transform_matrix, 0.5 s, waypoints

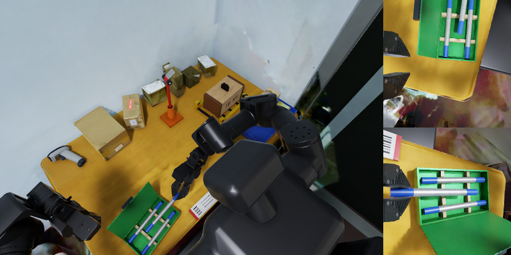R 266 46 78, -5 54 -84, 99 12 1, 16. L 335 350 220, -8 -2 -100, -25 97 0, 27. Camera 21 188 1002, 41 -38 -83, -68 -73 0
right matrix: -0.107 0.993 -0.055 0.266 0.832 0.119 0.542 0.046 0.544 0.012 -0.839 0.078; gripper: 0.016
left matrix: -0.964 -0.252 -0.081 0.335 -0.251 0.968 -0.022 0.350 0.084 -0.001 -0.997 0.220; gripper: 0.027

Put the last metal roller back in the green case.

right matrix: -0.140 0.985 -0.097 0.268 0.812 0.170 0.558 0.111 0.567 -0.001 -0.824 0.070; gripper: 0.000
left matrix: -0.964 -0.252 -0.081 0.335 -0.251 0.968 -0.022 0.350 0.084 -0.001 -0.996 0.220
